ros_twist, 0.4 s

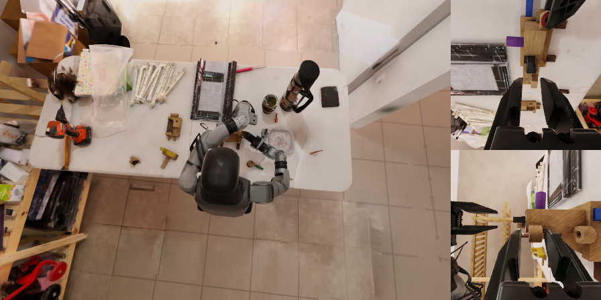R 294 -69 105, 52 86 0, 0 -1 -100, 26. L 317 -11 177, -2 16 -99, -100 -1 2, 21. Camera -8 -13 1044, 21 3 -98, 12 -99 -1

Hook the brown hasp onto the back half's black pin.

right_twist: {linear: {x: 0.001, y: -0.001, z: 0.001}, angular: {x: 0.01, y: -0.01, z: 0.00}}
right_gripper: {position: 0.026}
left_twist: {linear: {x: 0.000, y: -0.001, z: 0.000}, angular: {x: 0.00, y: 0.00, z: 0.00}}
left_gripper: {position: 0.022}
